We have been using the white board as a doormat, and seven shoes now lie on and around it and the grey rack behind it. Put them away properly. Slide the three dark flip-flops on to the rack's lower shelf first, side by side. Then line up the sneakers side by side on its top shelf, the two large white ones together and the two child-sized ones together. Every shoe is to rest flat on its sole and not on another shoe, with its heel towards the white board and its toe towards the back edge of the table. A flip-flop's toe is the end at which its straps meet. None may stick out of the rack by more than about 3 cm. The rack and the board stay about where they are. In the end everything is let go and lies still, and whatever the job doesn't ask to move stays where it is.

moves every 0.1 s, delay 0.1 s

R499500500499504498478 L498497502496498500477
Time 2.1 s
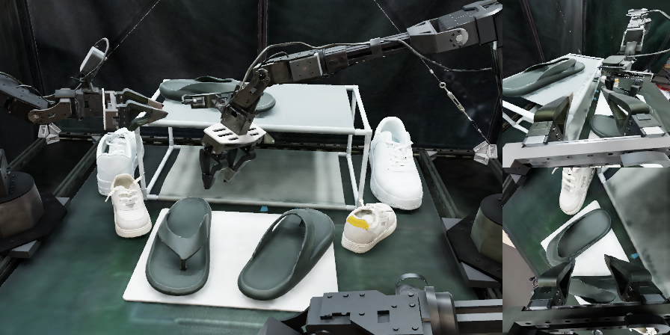C528 R483616447461592499552523582060 L458588473595510528529490405061

R498501501498508497478 L497496505493497501477
R494498502497513495487 L496491508487495501487
R491495502497517494500 L496484512484492500500
R490495501497518493500 L496483516483490500500
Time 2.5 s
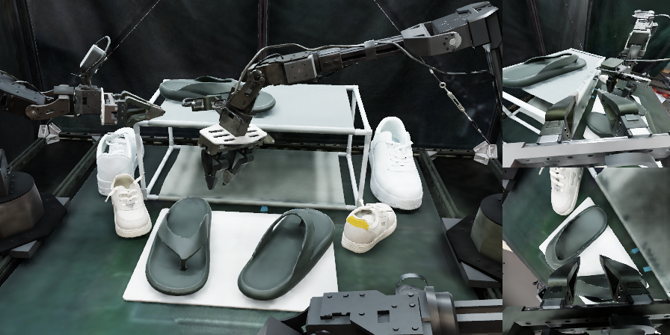C528 R483618449467594500564522574039 L456588474594516530533479408039

R490495499497519493500 L497483517481489500500
R490495500497519493500 L498484517481489500500
R491496500497519492500 L499485518481489500500
R491495501498519492500 L500486518481489500500
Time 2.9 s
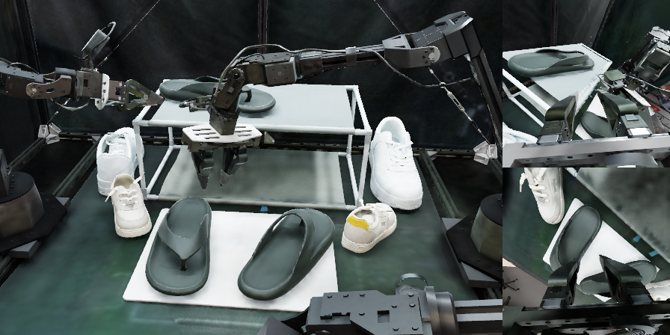C528 R481618449478598502582517554039 L455585479590526536544459420038

R492495500498520492500 L501487518481488501500
R492495499498520492500 L502488517482488501500
R493496499498520492500 L502488517483488502500
R494495499498519493500 L501488517485488503500
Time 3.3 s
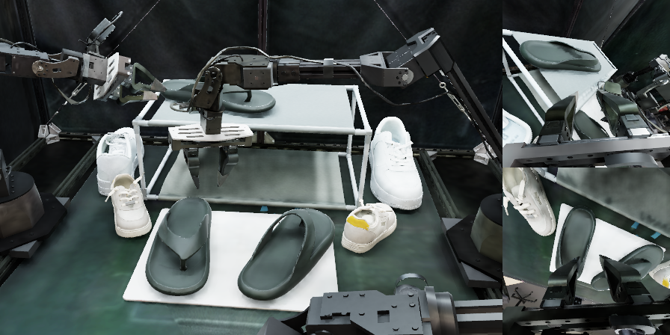C528 R479619450491600503595508531039 L455583484584537540554441440038

R494495499498518493500 L501488518485487503500
R496495499499514495500 L501488517485487503500
R497494499499511497500 L502489517484487504500
R497493499500506500500 L501488517485487504500
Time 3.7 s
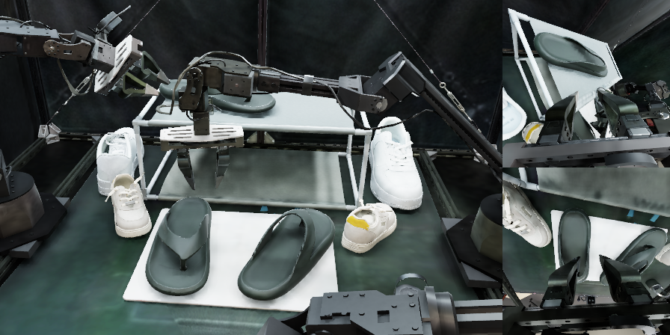C528 R478620450501600501599499511039 L456581488575550542565433464038

R498493500500503501500 L501489516484487504500
R497493500 L501488515484486503500
R497492500 L501488514484486503500
R498493501 L502489514485486504500
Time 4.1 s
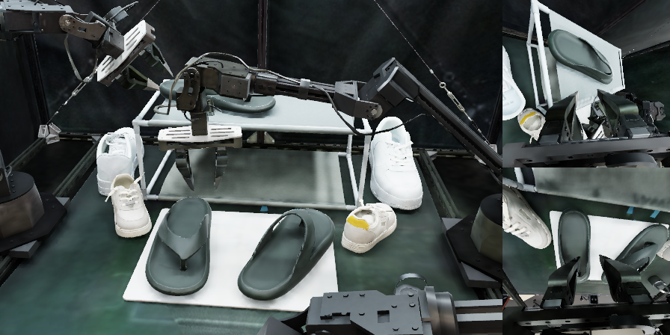C528 R477620449502600500600498508039 L456580493565564541573432490038

R498493501 L502488514485486505500
R499494500 L501488514485486505500
R499494501 L501488514485486505500
R499494501 L501488513486486505500
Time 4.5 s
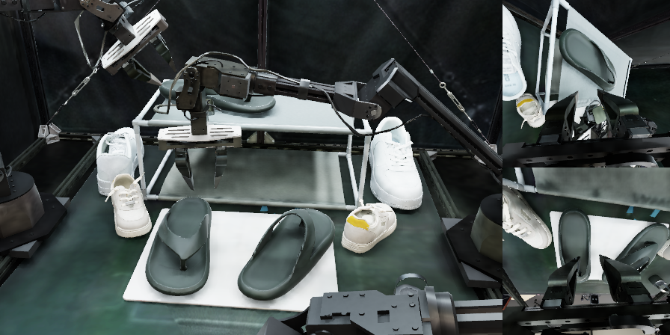C528 R477620449502600500600498507039 L457579496553576537577438516038

R499494500 L501488512486485505500
R499495500 L501489512485485505500
R499496500 L500488512485485505500
R500497500 L500488513485486505500
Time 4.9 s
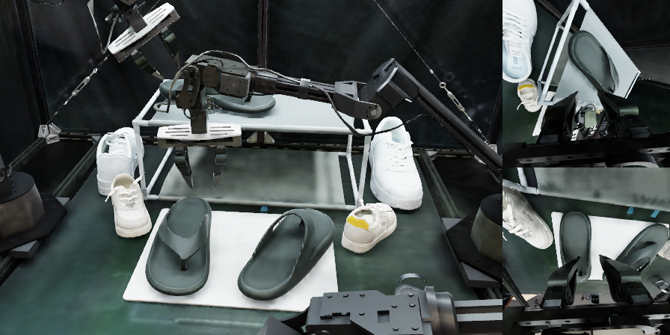C528 R477619450501600501600498507039 L458578500541587529576450541038

R500498500 L500488511485486506500
R500498499 L500489511485486506500
L500488511486486506500
L500488511485486506500
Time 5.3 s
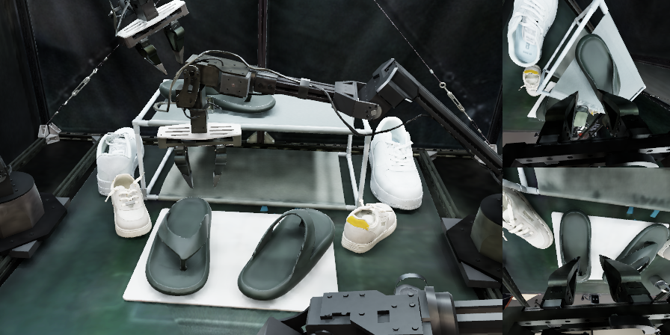C528 R477619450502600501600498507039 L459576503528594516571468562038

L499488511485486506500
L499488510486486505500
L499488509487487505500
L498488507491490503500
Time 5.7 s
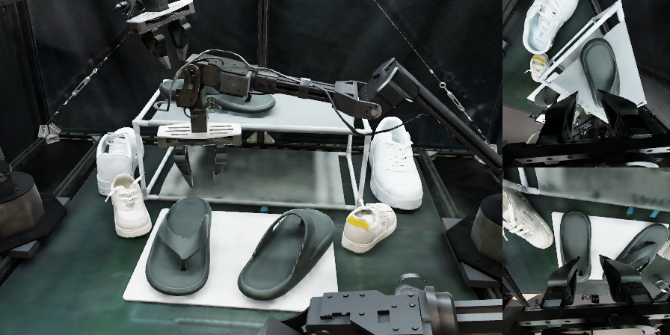C528 R477618450501600501600499507039 L459575506518598501561487578038

L498489507491491503500
L499488507489490504500
L497488505492492503500
L497489504494494501500
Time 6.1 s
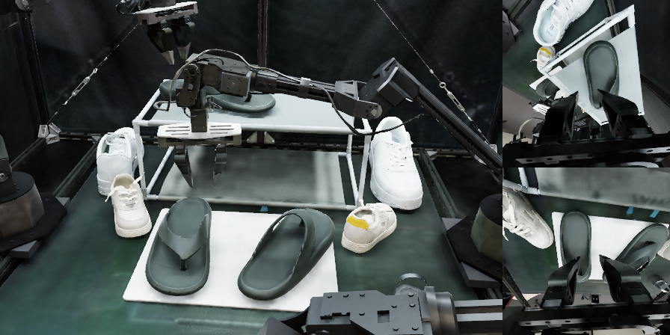C528 R477618450501600501600499507039 L460575508512599490553503585038

L498488503495494501500
L497490503497496500500
L496490502
L496490502
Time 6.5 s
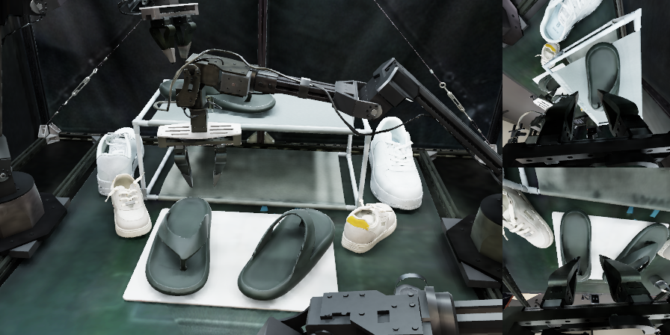C528 R477618449501600501600499507039 L460574509510598484548510587038

L497490502
L496490501
L496491501
L496492501
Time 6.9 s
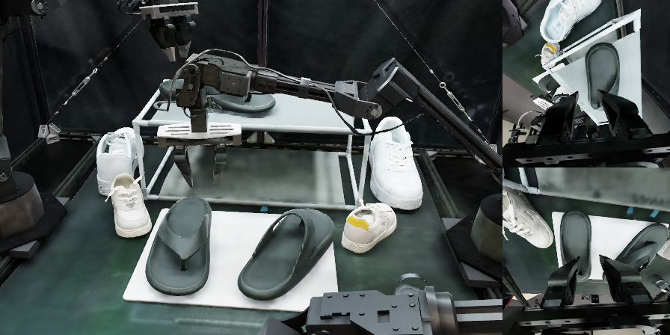C528 R477618449501600501600499507039 L460574509510598483548510587038

L497492500
L499493499
L499495499
L500498499
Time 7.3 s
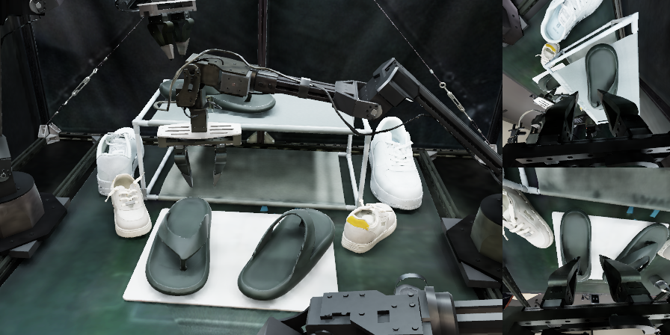C528 R477618449501600501600499507039 L459572510511598484548509587038

hold
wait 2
R502506493501500498500
R503511486501500496500
R506522479500500493500
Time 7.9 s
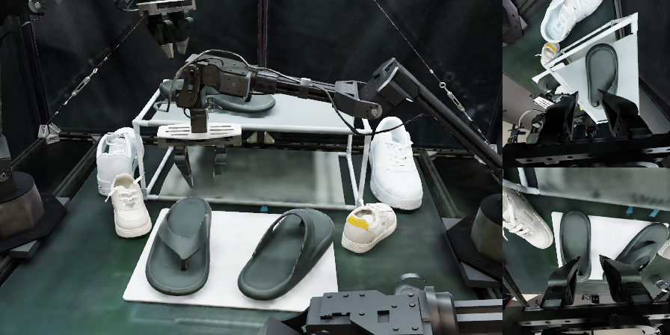C528 R477618449502600502600498506039 L459572509512598485548508588038

R507531477499499491500
R508541485498499491500
R508547494498500493500
R506543500499501495500
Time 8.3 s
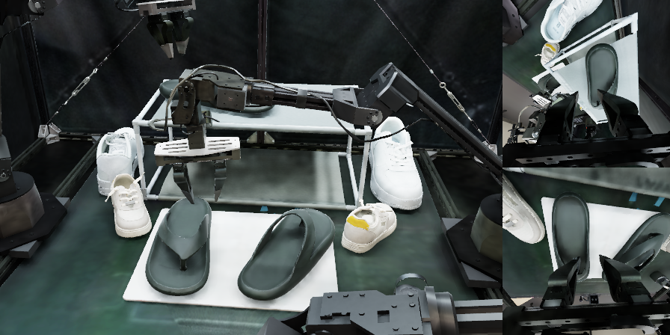C528 R478624442507600501599493507039 L459572509512598485548508588038

R505538501499501496500
R504533501499500496500
R505532502499500496500
R505526502499500496500
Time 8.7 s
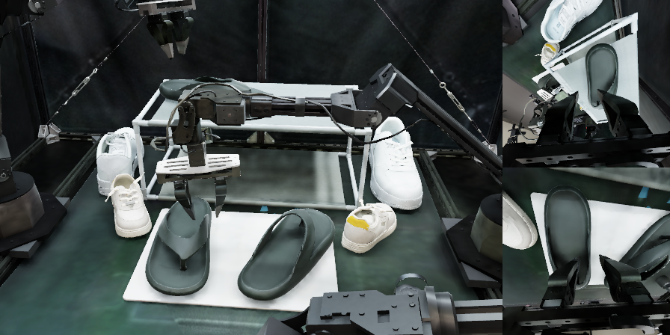C528 R478632442508600501599492507039 L459572509512598485548508588038

R505521502500500497500
R505518502500501497500
R505515502500500497500
R505512502500500497461
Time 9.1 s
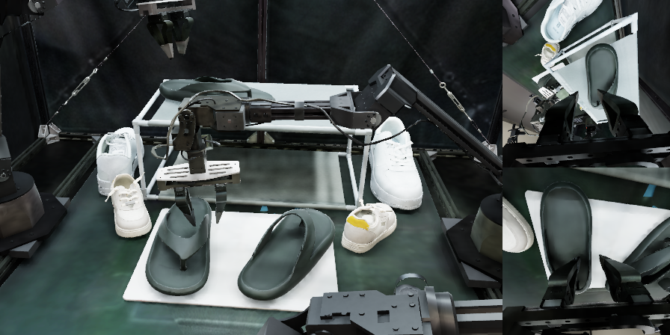C528 R478635442508600501599492507039 L459572509512598485548508588038

R505512502499500497461
R505512502499500497476
R503509503500500498495
R503509501500500498495
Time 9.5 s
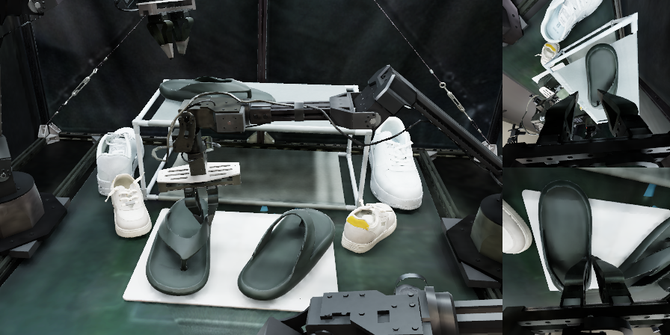C528 R479636442509600501599491507006 L459572509512598485548508588038

R503508502500500498495
R502499499
R502490499
R501478494
R498467488
R495465486
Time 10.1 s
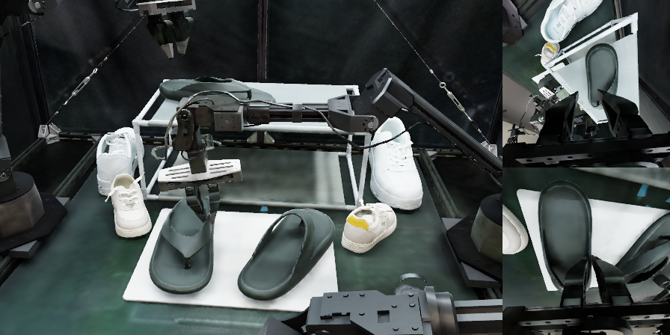C528 R480633441513599500599487507006 L459572509512598485548508588038

R495470483
R495479486
R495486491
R496490495
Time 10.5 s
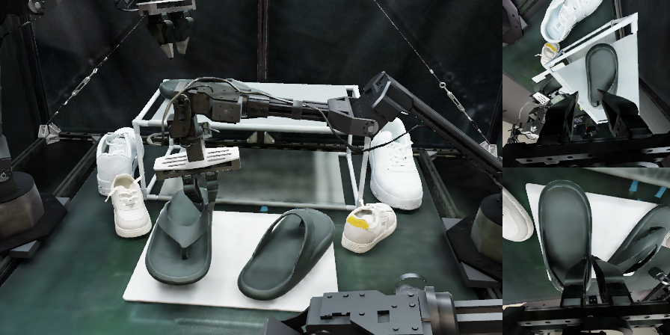C528 R480627438513599500599487507006 L459572509512598485548508588038

R496491497
R496491497
R497491497
R497493497
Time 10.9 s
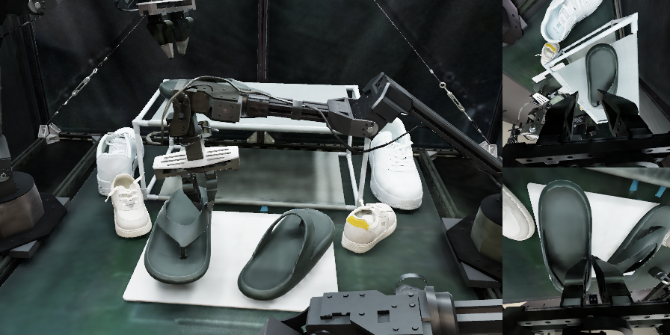C528 R479626438513599500599487507006 L459572509512598485548508588038

R498494497
R498494497
R499494499
R499495500
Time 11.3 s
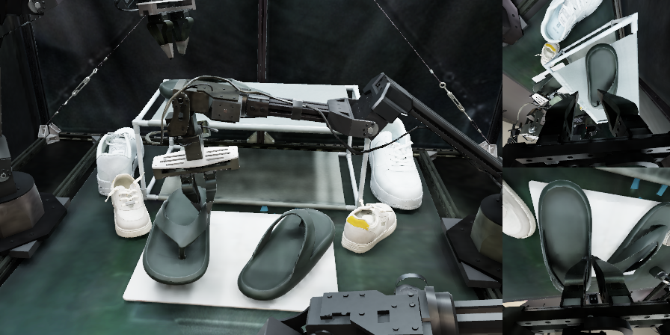C528 R479625437512599500599488507006 L459572509512598485548508588038

R500497501
R500497501
R500497501
R500497501
R500498501
R500498501
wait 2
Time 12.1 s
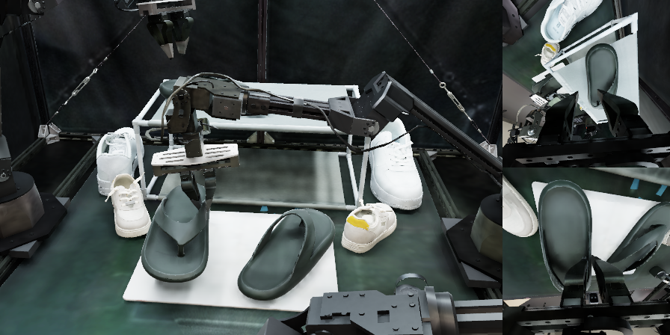C528 R479624437511599501599489507006 L459572509512598485548508588038

hold
hold
hold
hold
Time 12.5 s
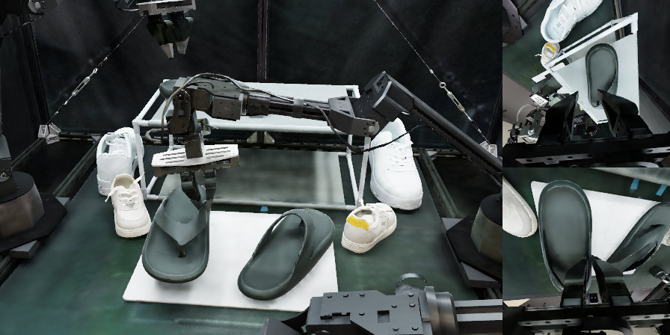C528 R479624437511599501599489507006 L459572509512598485548508588038

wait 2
R501499501500497500495
R502497501500492500495
R503494503500486501495
R504493503500481501495
R504491505500479502495
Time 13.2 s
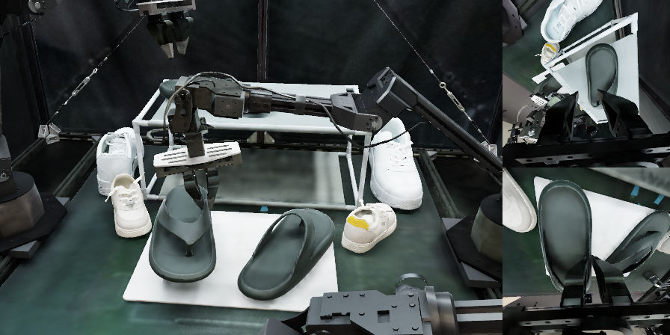C528 R480624437511599501598489519006 L459572509512598485548508588038

R505492505500478501495
R505493505500478501495
R505493505500478501495
R505492505500478501495
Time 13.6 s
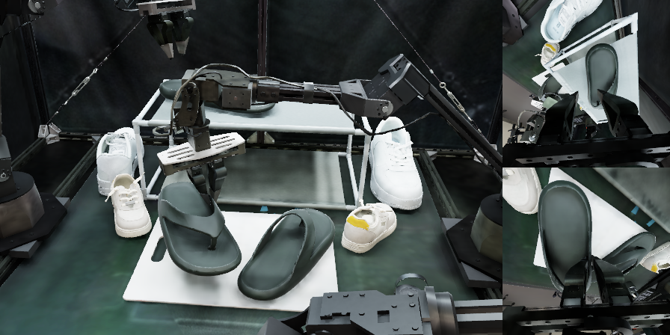C528 R482621438509600503588491546006 L459572509512598485548508588038

R506493506500478501495
R506494506500479501495
R505493506500479501495
R505494506500478500495
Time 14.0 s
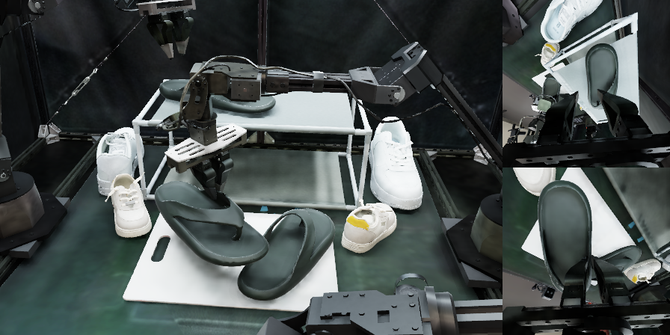C528 R484618439506600505572492569006 L459572509512598485548508588038

R505494507500478500495
R505494508500479500495
R505495507500479500495
R504496506500479500495
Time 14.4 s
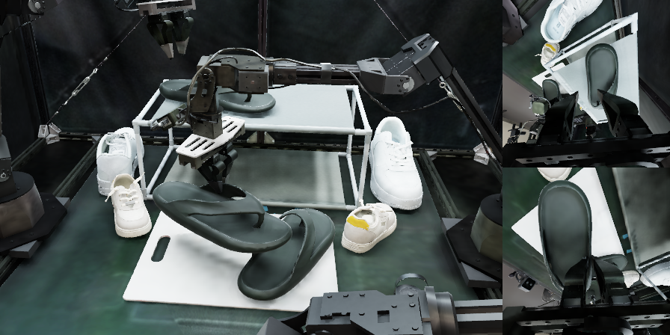C528 R486615441504600506550493587006 L459572509512598485548508588038

R504496506500479500495
R503497507500478500495
R503498507500478500495
R502498507500479500495
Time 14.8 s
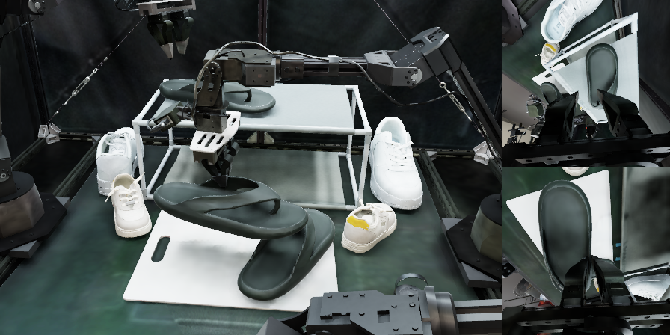C528 R487613442502600507523493597006 L459572509512598485548508588038

R501499507500479500495
R500500508500479500495
R500501507500479500495
R499502508500479500495
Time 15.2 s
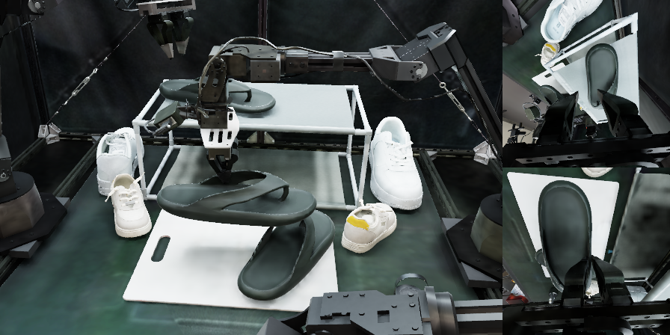C528 R488612444500600507495493600006 L459572509512598485548508588038

R499503507500478500495
R498504507500478500495
R498504508500479500495
R498505507500479500495
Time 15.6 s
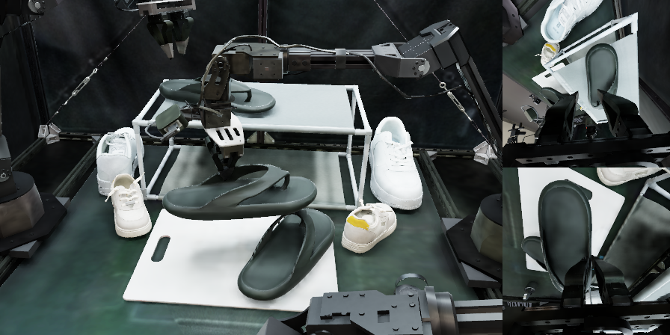C528 R487612447497600507467492594006 L459572509512598485548508588038

R498505507500479500495
R497505507500479500495
R497506506499478499495
R497507506499478499495
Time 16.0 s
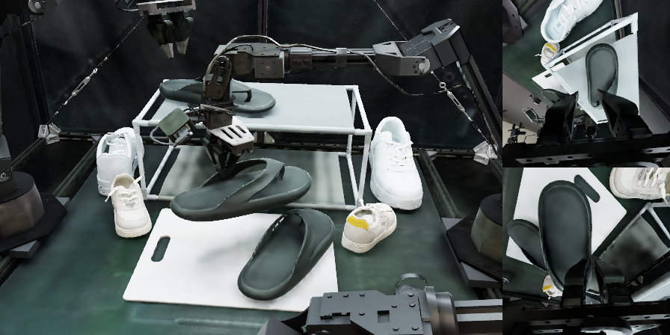C528 R487613449495600507442492581006 L459572509512598485548508588038

R497509507499479499495
R497512507500479500495
R497514506500479500495
R497517505500479500495
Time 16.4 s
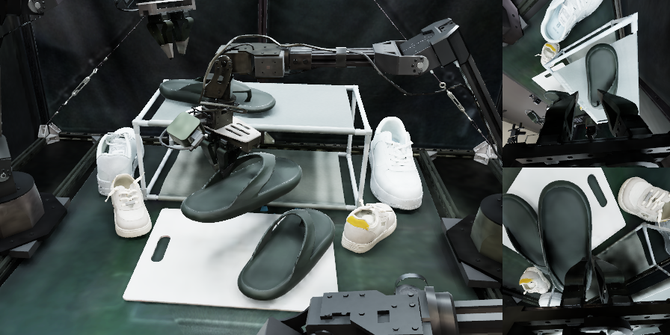C528 R486614451493600505422491561006 L459572509512598485548508588038

R498517505500479500495
R498518506500479500495
R498519507500479500495
R500521509500479500495
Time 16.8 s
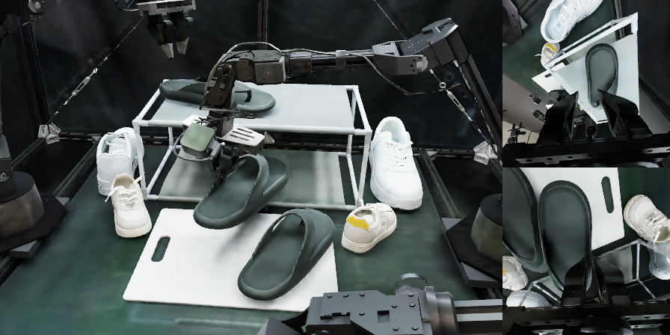C528 R485618453490599504408489537006 L459572509512598485548508588038

R502524511500479499495
R505527517500482499495
R509529523499485498495
R508527526499492498495
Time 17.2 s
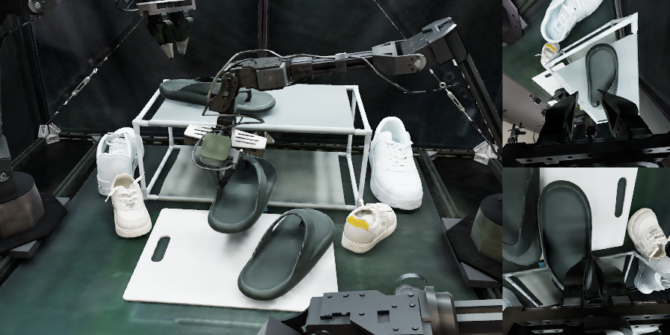C528 R485623457488599503401488511006 L459572509512598484548508588038

R506525528500499498495
R504521521505501497495
R504519517510501496495
R504517515514502495495
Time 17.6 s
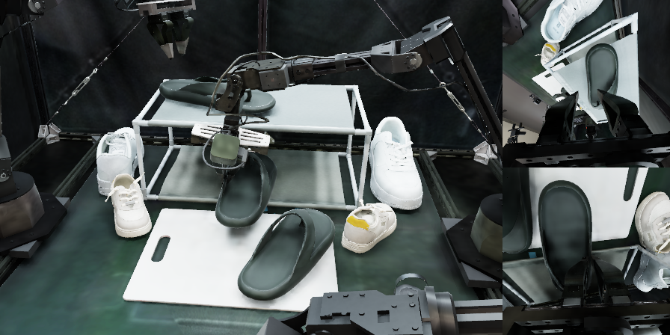C528 R487626467487599508401487507006 L459572509512598484548508588038

R503515515515502495495
R503515514516501495495
R503515515517501495495
R503516515517501495495
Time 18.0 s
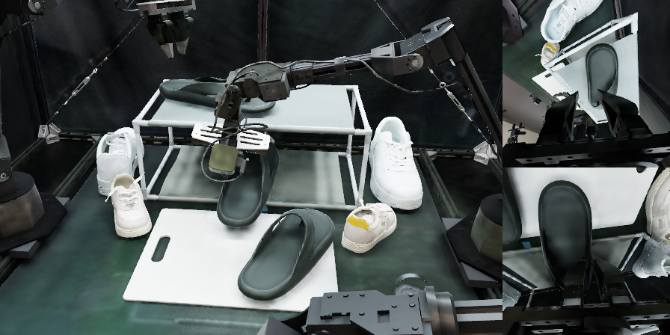C528 R487626473490596527401487508006 L459572509512598484548508588038

R504516515517501495495
R504515518517501495495
R504515522517501495495
R504516522517501495495
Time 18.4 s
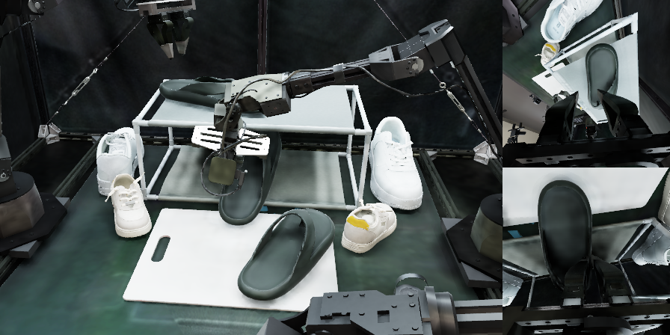C528 R488625479492588548401487508006 L459572509512598484548508588038

R505518523517502494495
R506518526518502494495
R506516528518502494495
R506515522517501494495
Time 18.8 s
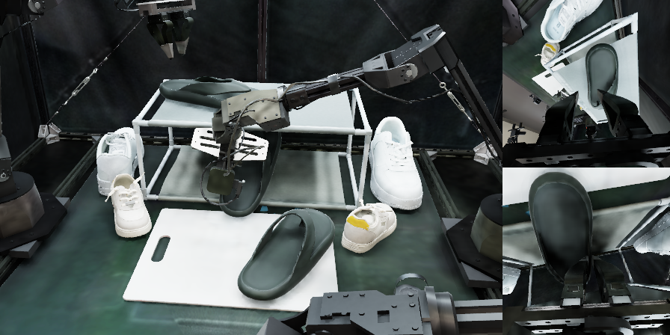C528 R488625487495576565401486508006 L459572509512598484548508588038

R506515515515501494495
R505519514509501494495
R505522517505500494495
R506524520502500495495
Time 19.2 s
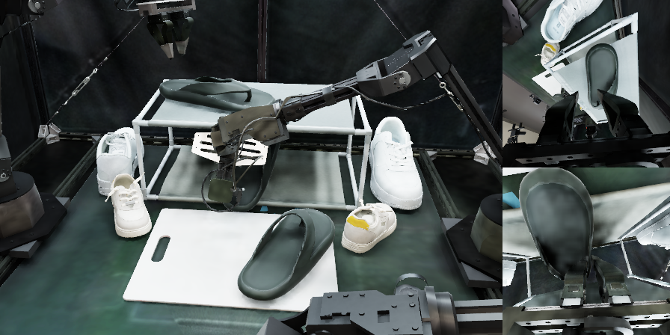C528 R488625492496565576401487507006 L459572509512598484548508588038

R507524523500501496495
R508522523500502496495
R507518518500502496495
R506518515501501496495
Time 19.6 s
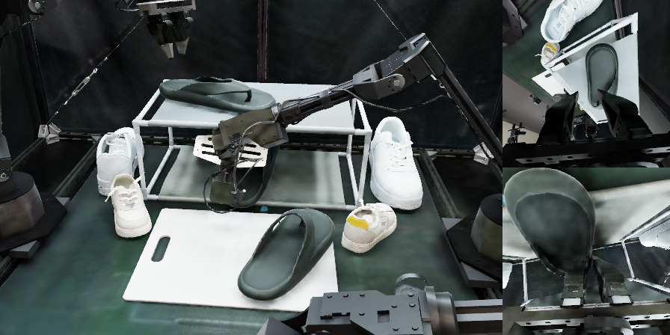C528 R489628497497565576401487507006 L459572509512598484548508588038

R504518513500501497495
R504518512500500497495
R505518514500501497495
R505517513501501497495
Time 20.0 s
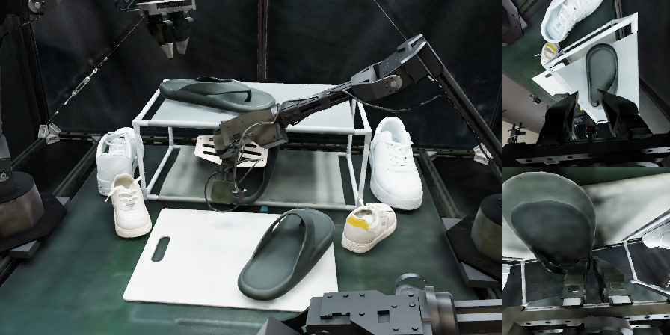C528 R489629499497565576401487507006 L459572509512598484548508588038

R504516509501501496495
R504515506500501496495
R504514505500501497519
R503513505500501497519
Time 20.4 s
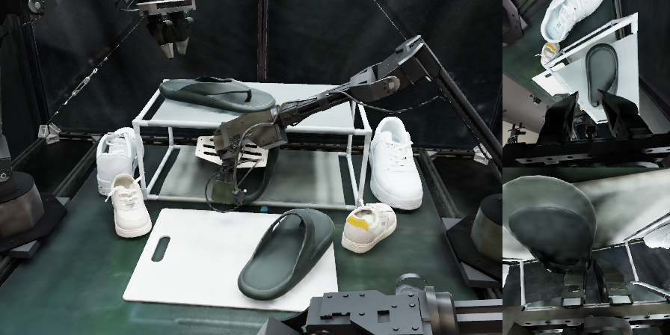C528 R489630500497564577401488507008 L459572509512598484548508588038

R503513505500500497514
R503514503500500497500
R503514503500500497500
R503511502
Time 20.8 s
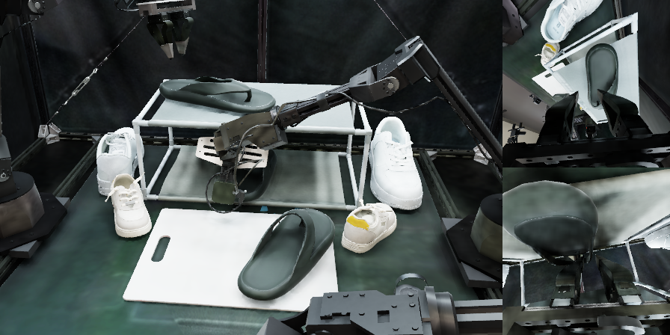C528 R490631501498564577401489507023 L459572509512598484548508588038

R502506502
R500502501
hold
hold
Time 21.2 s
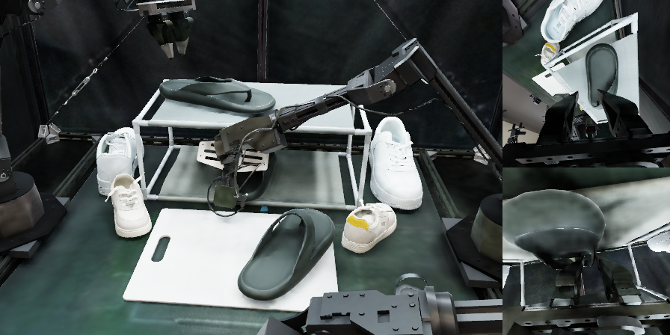C528 R490633501499564577401490508023 L459572509512598484548508588038

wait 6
R499498490
R498496480
R497491467497500500500
R494485457493499501500
R495482463493499502500
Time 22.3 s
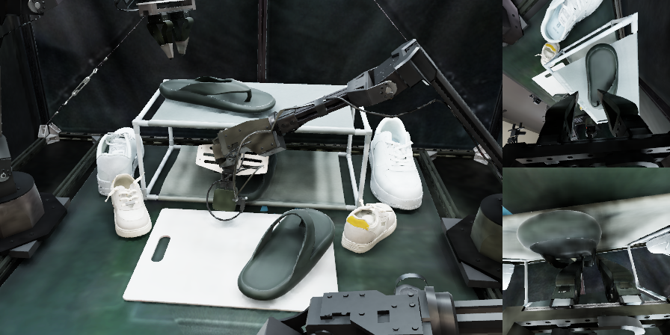C528 R490633496501566575401492508023 L459572509512598484548508588038

R496472463488498503500
R497465460482498504500
R496457462479498504500
R494451464478498505500
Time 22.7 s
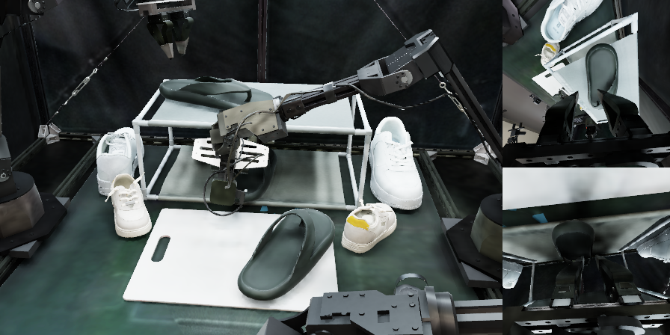C528 R489627484499577564401493507023 L459572509512598484548508588038

R498459463480500505515
R501465461483502506515
R502474463486503505508
R503481458488503504500
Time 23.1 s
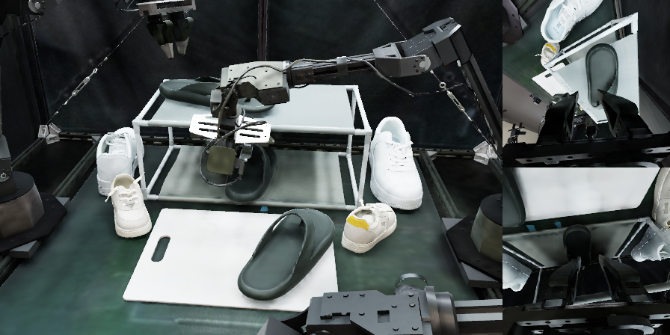C528 R489616472497589545401492510037 L459572509512598484548508588038

R504487454490504504500
R505490450491505504500
R505493463494504503500
R508497464495504502500
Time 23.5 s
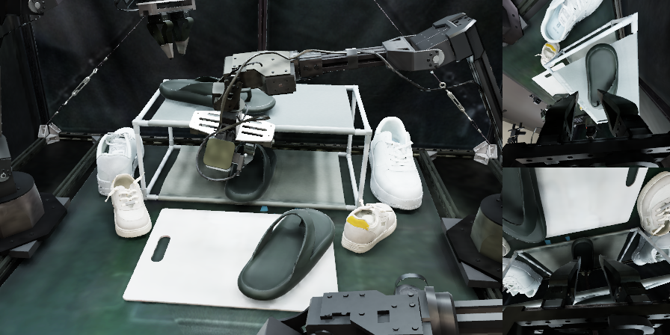C528 R490612459496593535402490516037 L459572509512598484548508588038

R510500462494506502500
R511501456494507502500
R509500464495504502500
R509501465495504502500
